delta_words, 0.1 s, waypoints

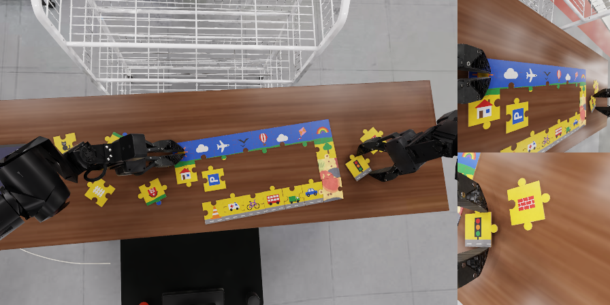R 437 868 84, -22 97 -11, 53 3 -85, 52. L -41 870 108, 77 63 13, 17 1 -99, 6. Camera 929, 9 99 12, 100 -9 0

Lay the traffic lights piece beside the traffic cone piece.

R up 4 tipaway 0 close 8 L left 3 down 5 near 3 tipleft 1 close 1
